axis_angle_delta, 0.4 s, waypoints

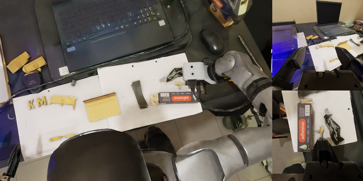R 204 -250 25, 9 48 -87, 97 -23 -3, 1. L 161 277 148, 88 -38 -28, -38 -92 4, 80. Camera 72 -39 736, 21 -7 -97, -28 -96 0

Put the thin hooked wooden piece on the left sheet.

right position: -0.2 0.3 3.0; rotation: 0.67 -0.74 0.09 1.5; gripper: 0.0
left position: 0.0 0.0 0.0; rotation: 0.80 0.00 -0.60 0.1
